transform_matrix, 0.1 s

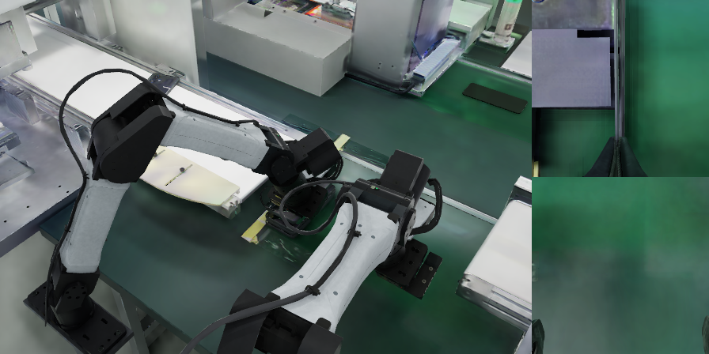R 305 -205 173, 45 1 -89, 1 -100 0, 97. L 433 27 51, 48 2 -88, 2 -100 -1, 2. Camera -214 -358 822, 59 44 -67, 60 -80 0
right matrix: 0.892 0.007 0.452 0.305 0.005 -1.000 0.007 -0.205 0.453 -0.004 -0.892 0.173; gripper: 0.097
left matrix: 0.879 0.018 0.476 0.433 0.009 -1.000 0.022 0.027 0.477 -0.015 -0.879 0.051; gripper: 0.002

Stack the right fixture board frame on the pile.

right matrix: 0.892 0.008 0.452 0.304 0.005 -1.000 0.007 -0.205 0.452 -0.004 -0.892 0.173; gripper: 0.098
left matrix: 0.891 0.009 0.454 0.432 0.002 -1.000 0.017 0.026 0.454 -0.014 -0.891 0.036; gripper: 0.000
